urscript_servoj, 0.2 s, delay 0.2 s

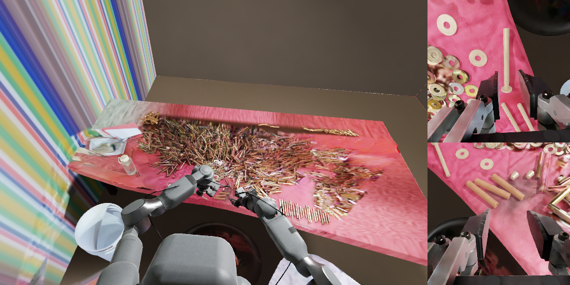R joints -33 49 -14 89 39 -41 -14, 586 -116 87, 51 43 -74, 65 -76 0, 41. L joints 3 -78 39 -60 41 22 80, 609 73 56, 20 11 -97, -92 37 -15, 20. Camera -46 -31 1287, 65 4 -76, 10 -100 3
servoj([-0.5729, 0.8487, -0.2369, 1.5463, 0.6815, -0.7223, -0.2390]) # right
rq_move(151) # right
servoj([0.0588, -1.3579, 0.6769, -1.0396, 0.7084, 0.3786, 1.3893]) # left
rq_move(204) # left

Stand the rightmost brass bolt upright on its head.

servoj([-0.4865, 0.8247, -0.3582, 1.5174, 0.7644, -0.7011, -0.2014]) # right
rq_move(162) # right
servoj([0.0147, -1.4116, 0.7706, -0.9189, 0.6815, 0.3219, 1.3717]) # left
rq_move(207) # left
